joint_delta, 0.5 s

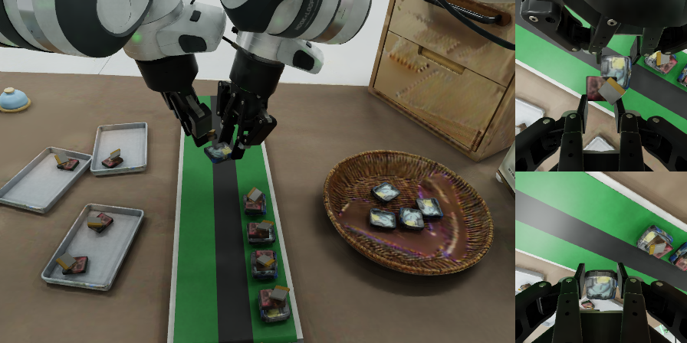R joints 6 24 25 -98 10 120 82, 540 10 106, -14 28 -95, -84 -54 -4, 38. L joints -27 1 -6 -122 -9 137 31, 522 66 145, 18 -18 -97, -82 -57 -4, 31. Camera 6 -17 516, 75 -3 -66, -1 -100 3

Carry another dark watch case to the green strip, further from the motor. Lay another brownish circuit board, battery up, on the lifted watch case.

R504514495529478469518462 L497512498520474471529470
